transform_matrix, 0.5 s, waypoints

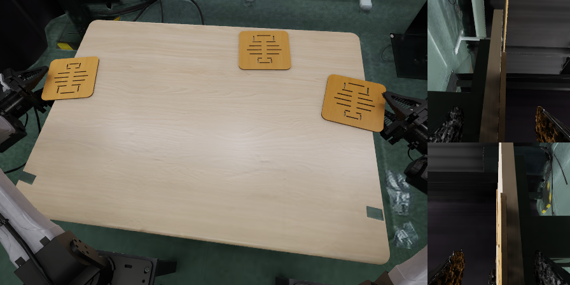R 447 -343 6, 76 65 -2, -2 -1 -100, 55. L 454 530 0, 87 -49 -2, 3 1 100, 57. Camera 55 -12 547, 41 10 -91, 13 -99 -5
right matrix: 0.651 -0.017 0.759 0.447 -0.759 -0.012 0.651 -0.343 -0.002 -1.000 -0.021 0.006; gripper: 0.055
left matrix: 0.488 0.026 0.872 0.454 0.873 0.005 -0.488 0.530 -0.018 1.000 -0.020 0.000; gripper: 0.057

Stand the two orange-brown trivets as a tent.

right matrix: 0.647 -0.016 0.762 0.447 -0.762 -0.013 0.647 -0.344 0.000 -1.000 -0.021 0.006
left matrix: 0.479 0.027 0.877 0.454 0.878 0.001 -0.479 0.533 -0.014 1.000 -0.023 0.003; gripper: 0.055
